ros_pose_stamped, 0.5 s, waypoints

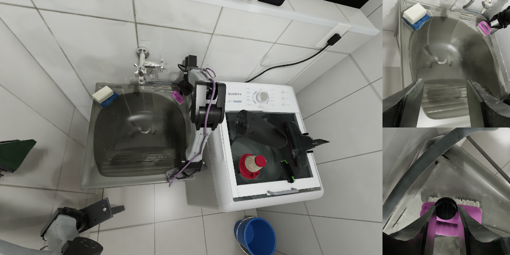R 405 -387 60, 32 -29 -90, -94 -24 -26, 24. L 214 207 330, 76 -60 -25, -46 -77 45, 50. Camera -50 -39 783, 29 -36 -89, -43 -88 22
right_pose: {position: {x: 0.4054, y: -0.3871, z: 0.0600}, orientation: {x: 0.756, y: -0.616, z: 0.221, w: 0.009}}
right_gripper: {position: 0.0239}
left_pose: {position: {x: 0.2142, y: 0.2073, z: 0.3299}, orientation: {x: 0.787, y: -0.072, z: 0.513, w: 0.335}}
left_gripper: {position: 0.0496}

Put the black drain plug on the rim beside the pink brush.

right_pose: {position: {x: 0.4166, y: -0.3994, z: 0.0694}, orientation: {x: 0.744, y: -0.619, z: 0.250, w: 0.004}}
right_gripper: {position: 0.0134}
left_pose: {position: {x: 0.2143, y: 0.2071, z: 0.3302}, orientation: {x: 0.787, y: -0.073, z: 0.513, w: 0.334}}
left_gripper: {position: 0.0505}
